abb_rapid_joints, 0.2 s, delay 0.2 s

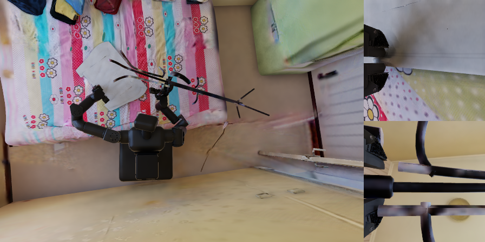R joints 164 -163 -137 -101 48 46 -81, 447 -202 400, 33 -32 89, -94 -7 33, 45. L joints -97 70 -130 -101 -37 4 -49, 460 460 32, 33 27 -90, -65 76 -2, 9. Camera -25 8 2223, 8 -15 -98, -2 -99 15
T_ROB_R: MoveAbsJ [163.6,-162.6,-137.4,-100.5,48.1,46.4,-81.0], vmax, fine, tool0;
T_ROB_R: g_MoveTo 45.4;
T_ROB_L: MoveAbsJ [-97.1,70.2,-130.3,-100.7,-37.2,4.3,-49.2], vmax, fine, tool0;
T_ROB_L: g_MoveTo 9.3;

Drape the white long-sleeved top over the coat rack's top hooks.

T_ROB_R: MoveAbsJ [163.4,-162.6,-137.3,-100.6,48.3,46.5,-81.1], vmax, fine, tool0;
T_ROB_R: g_MoveTo 0.0;
T_ROB_L: MoveAbsJ [-105.5,76.5,-126.1,-106.4,-34.9,-2.3,-53.6], vmax, fine, tool0;
T_ROB_L: g_MoveTo 0.0;
